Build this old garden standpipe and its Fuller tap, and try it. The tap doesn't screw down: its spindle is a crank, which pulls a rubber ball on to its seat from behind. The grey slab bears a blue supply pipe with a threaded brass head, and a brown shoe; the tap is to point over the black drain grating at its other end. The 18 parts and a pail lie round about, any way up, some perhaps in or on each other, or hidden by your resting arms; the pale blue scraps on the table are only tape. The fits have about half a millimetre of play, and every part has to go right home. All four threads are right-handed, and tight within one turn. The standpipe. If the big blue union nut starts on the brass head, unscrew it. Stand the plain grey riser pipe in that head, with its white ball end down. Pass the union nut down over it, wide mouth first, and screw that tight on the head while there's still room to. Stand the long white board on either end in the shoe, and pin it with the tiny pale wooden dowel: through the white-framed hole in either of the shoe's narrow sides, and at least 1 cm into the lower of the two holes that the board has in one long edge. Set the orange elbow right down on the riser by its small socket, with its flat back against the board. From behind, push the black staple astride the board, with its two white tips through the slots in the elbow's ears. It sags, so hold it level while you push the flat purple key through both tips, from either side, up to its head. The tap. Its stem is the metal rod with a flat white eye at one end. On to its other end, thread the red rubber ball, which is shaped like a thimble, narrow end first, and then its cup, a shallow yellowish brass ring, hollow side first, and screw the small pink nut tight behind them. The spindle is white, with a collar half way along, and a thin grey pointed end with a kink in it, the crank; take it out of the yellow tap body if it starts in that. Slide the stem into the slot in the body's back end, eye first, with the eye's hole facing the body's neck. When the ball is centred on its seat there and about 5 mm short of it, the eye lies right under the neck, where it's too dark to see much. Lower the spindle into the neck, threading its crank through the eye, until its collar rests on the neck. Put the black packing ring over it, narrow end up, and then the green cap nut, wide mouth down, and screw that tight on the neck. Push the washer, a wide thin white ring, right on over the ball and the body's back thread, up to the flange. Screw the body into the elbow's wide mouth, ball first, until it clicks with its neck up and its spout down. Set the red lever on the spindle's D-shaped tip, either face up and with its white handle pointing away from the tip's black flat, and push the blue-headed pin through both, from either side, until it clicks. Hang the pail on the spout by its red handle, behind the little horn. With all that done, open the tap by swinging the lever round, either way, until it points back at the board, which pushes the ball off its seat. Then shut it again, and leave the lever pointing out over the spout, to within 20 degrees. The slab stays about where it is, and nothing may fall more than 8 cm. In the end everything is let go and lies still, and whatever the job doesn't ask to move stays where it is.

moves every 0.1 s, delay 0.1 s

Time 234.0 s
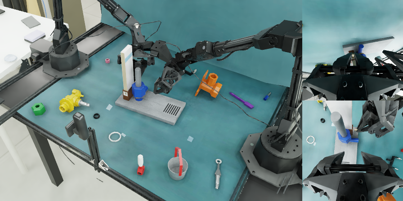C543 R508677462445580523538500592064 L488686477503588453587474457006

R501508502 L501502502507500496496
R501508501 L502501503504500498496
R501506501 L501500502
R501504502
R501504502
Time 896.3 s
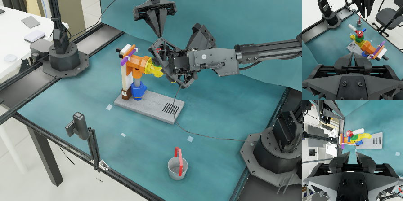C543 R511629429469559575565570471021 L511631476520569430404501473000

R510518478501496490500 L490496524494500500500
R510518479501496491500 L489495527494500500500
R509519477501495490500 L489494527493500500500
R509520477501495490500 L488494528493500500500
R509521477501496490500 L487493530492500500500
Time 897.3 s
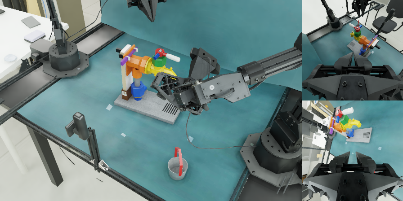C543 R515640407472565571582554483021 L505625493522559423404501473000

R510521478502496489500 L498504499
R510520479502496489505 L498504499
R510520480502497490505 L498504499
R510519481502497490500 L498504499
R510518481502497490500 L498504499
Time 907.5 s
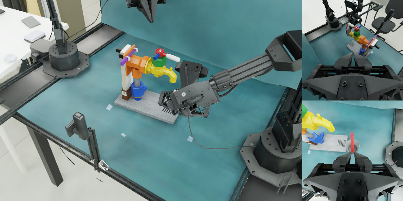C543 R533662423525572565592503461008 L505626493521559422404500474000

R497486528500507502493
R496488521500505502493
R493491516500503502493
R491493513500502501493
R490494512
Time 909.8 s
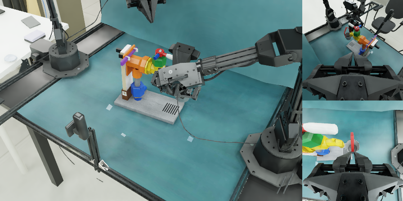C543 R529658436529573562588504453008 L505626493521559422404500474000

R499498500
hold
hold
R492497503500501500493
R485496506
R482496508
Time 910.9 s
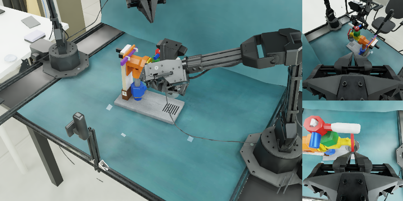C543 R520657440530572562588504452008 L505626493521559422404500474000

R492498505
R491499505
R494499504
R494498503
R493498504
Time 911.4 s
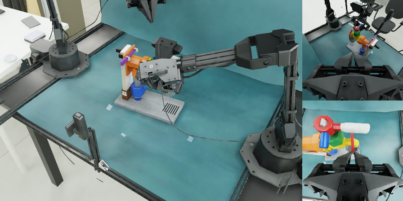C543 R516657442530572562588504452008 L505626493521559422404500474000

R492498504
R494498503
R497498502
R499498501
R500498501
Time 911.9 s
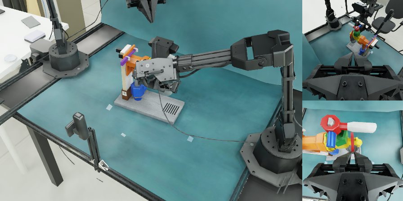C543 R514657443531572562588504452008 L505626493521559422404500474000

R500498501
R500498501
R500498501
R500498500
R500498500
hold
hold
R500498500
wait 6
R500502500
R500504500
R501505500
R502508500
R503511500
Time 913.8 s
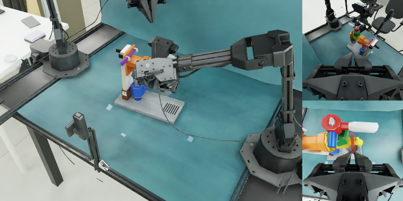C543 R513657443529572563588505453008 L505626493521559422404500474000

R503511500
R503510499
R503509499
R503508499
R503508499
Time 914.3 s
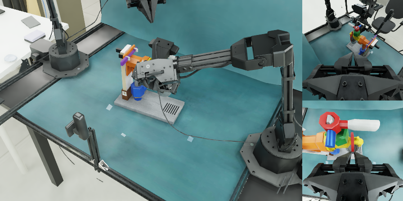C543 R513658443528573563588506453008 L505626493521559422404500474000

R503507499
R503508499
R503508499
R503507499
R502507499
R501505499
R501503500
R501502500
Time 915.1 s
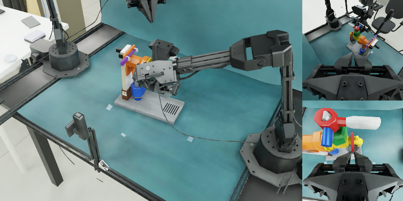C543 R514660443530572563588505452008 L505626493521559422404500474000

R501502500
R500502500
R500502500
R500502500
R500502500
R500502500
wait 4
R501502499
R501504499
R500503499
R500502499
hold
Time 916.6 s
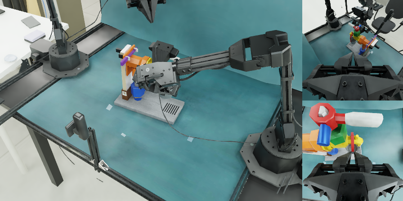C543 R514661443530572562588504452008 L505626493521559422404500474000

hold
hold
R501500500500500500515
R501500500500500500515
R500500500500500501512
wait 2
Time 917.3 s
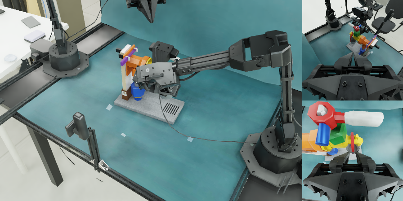C543 R514661443530572563588505452021 L505626493521559422404500474000

hold
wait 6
R497491494
R494484487
R491480484499500501505
R490479484499499501505
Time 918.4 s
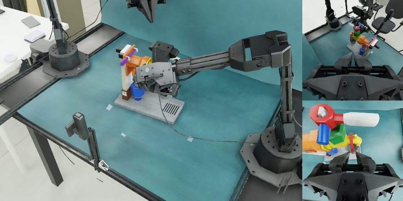C543 R514660441532572562587504451022 L505626493521559422404500474000

R490476486494494502507
R490471486490489503500
R491466490487487504506
R493464495486486504500
R495464500485486504506
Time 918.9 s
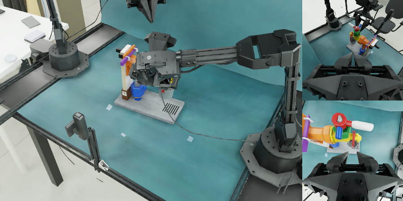C543 R511650436524579556593499463031 L505626493521559422404500474000

R497462504484486505505
R497463504484486505506
R497462504484486505500
R497464505485486504506
R497464505485487504505
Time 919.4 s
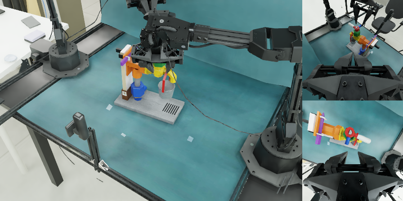C543 R510635438509593536599495489041 L505626493521559422404500474000

R497471508487489504500
R497477511488490504500
R497486519487488504500
R497493523486488503500
R497496519490492503500
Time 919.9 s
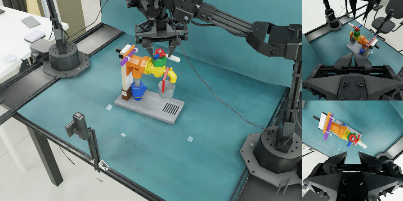C543 R511626444501598518600498508043 L505626493521559422404500474000

R496496516491493503500
R494495512492491503500
R495495512492492502500
R497496512493494502500
R496497509495495502500
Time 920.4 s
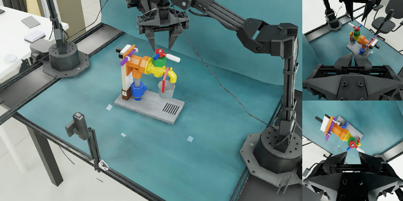C543 R511625449498600507599501517043 L505626493521559422404500474000

R495499507496496502500
R495502506496496502500
R495505506497496502500
R496504506497496502500
R496502504498498502500
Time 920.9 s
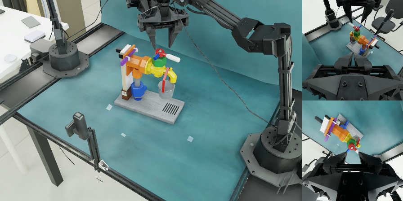C543 R512626452498600501598502522043 L505626493521559422404500474000

R496501502
R495500501
R494499500
R495499500
R495499500
R495499500
R495499500
R495499500
R495499500
R495499500
R495499500
R495499500
R492505500
R490508500
R491511500
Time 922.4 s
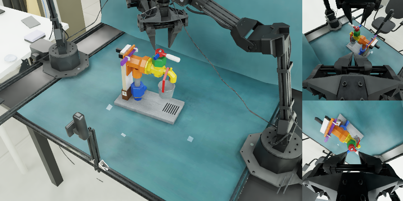C543 R511626453497600500597503522043 L505626493521559422404500474000

R494510499
R496510498
R497511498
R498510498
R500509498
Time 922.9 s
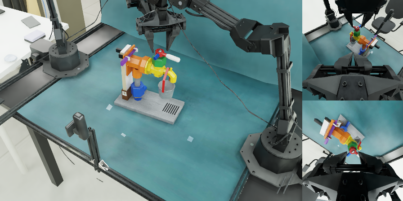C543 R510630454497600500598503522043 L505626493521559422404500474000

R502507498
R502502498
R501497497
R500495498
R500495498
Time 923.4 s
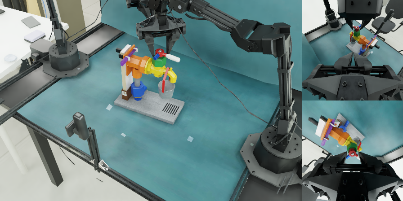C543 R510634453498600499598502522043 L505626493521559422404500474000

R500495498
R500495498
R500495498
R500495498
R500496498
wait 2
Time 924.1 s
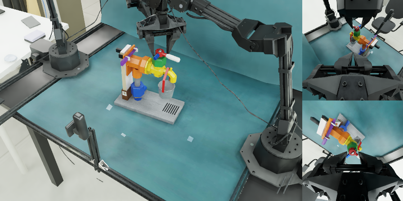C543 R510633453496600500597504522043 L505626493521559422404500474000

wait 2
R499499498
R499500498500499500490
R500500499500500500490
R499500499500500500494
hold
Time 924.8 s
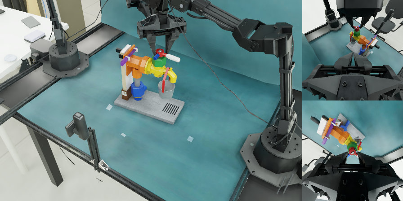C543 R510633453496600500597504523034 L505626493521559422404500474000

hold
hold
R499500499500500500494
R499500499500500500494
hold
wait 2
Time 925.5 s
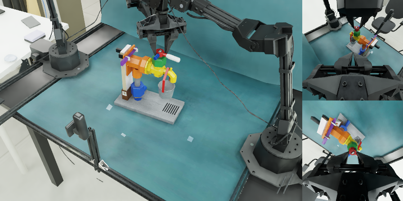C543 R510633453496600500597504523029 L505626493521559422404500474000

hold
R500500500500500500495
R500500500500500500495
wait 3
R500500500500500500490
hold
hold
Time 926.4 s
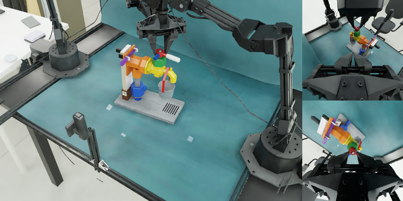C543 R510632453496600500597504523028 L505626493521559422404500474000

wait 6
R500500500501485500490
R500500500502470500490
R500500500502461500490
R500500500502460500490
R500501500502460500490
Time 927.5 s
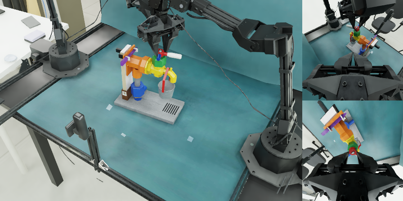C543 R510632453496600500578503562028 L505626493521559422404500474000

R500501499502460500490
R500500499501476500490
R500500500500490500490
hold
hold
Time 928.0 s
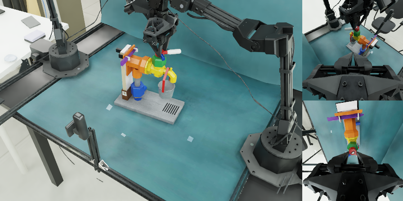C543 R510632452496600500553502585028 L505626493521559422404500474000

hold
hold
R500500500501480500490
R500500500502461500490
R500500500502450499490
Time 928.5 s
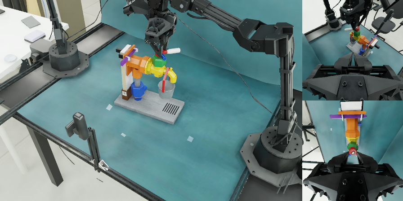C543 R510632452496600500538502592028 L505626493521559422404500474000

R500500500503448499490
R500500500503448499490
R500500499503448499490
R500500499502448499490
R500500499502448499490
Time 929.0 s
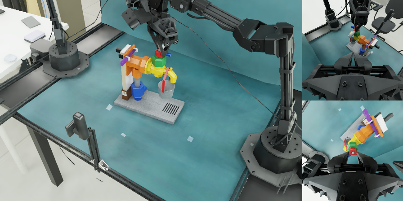C543 R510632452497600500455499589028 L505626493521559422404500474000

R501500499502448500490
R500500499502448500490
R500500499502448500490
R501500499502449499490
R501500499502449499490
